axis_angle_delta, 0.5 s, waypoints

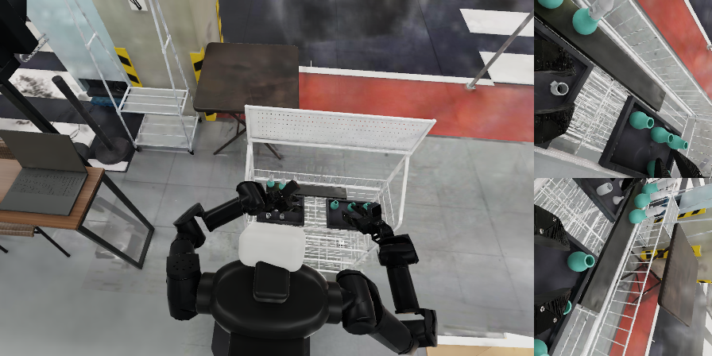R 460 -349 115, 70 41 -58, 50 -86 0, 49. L 483 -125 94, 35 -59 -73, -86 -51 0, 34. Camera -101 12 1335, 50 2 -87, 7 -100 2

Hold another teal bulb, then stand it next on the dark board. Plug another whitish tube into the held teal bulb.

right position: -3.5 -7.4 -1.5; rotation: 0.09 0.37 -0.92 1.5; gripper: 5.0
left position: 0.1 0.1 0.1; rotation: 0.26 -0.95 0.17 0.1; gripper: 3.5
